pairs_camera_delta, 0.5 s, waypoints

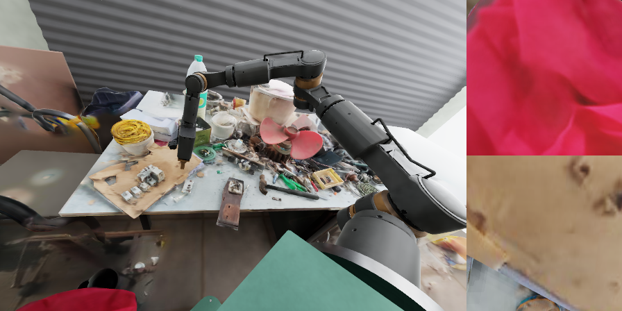R -189 13 604, -29 76 58, -16 -64 76, 72. L -696 610 405, -55 27 79, 71 -35 61, 72. Base. Head -42 45. Camera 511, 21 -75 -63

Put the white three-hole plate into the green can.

R: position x=+24 y=+69 z=-38 rotation rx=+3.0 ry=+12.8 rz=+3.5 grip=-1 | L: position x=+0 y=+0 z=+0 | base forward=+0 left=+0 turn_left=+0.0 | head pan=+0.1 tilt=-0.1
